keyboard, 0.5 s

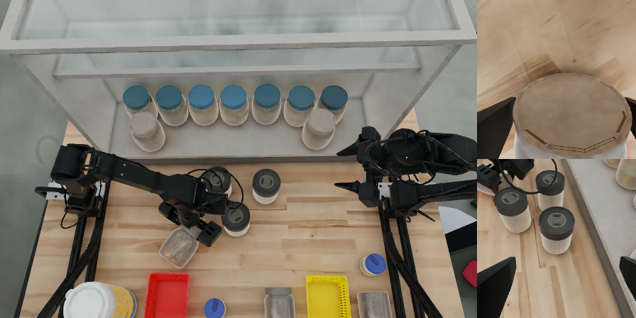R 233 792 329, -78 61 15, 19 0 98, 79. L -163 1006 224, -7 97 -24, 81 -8 -57, 79. Camera 1051, -2 91 41, 100 2 0

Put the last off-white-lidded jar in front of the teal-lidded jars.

L> r2 x45
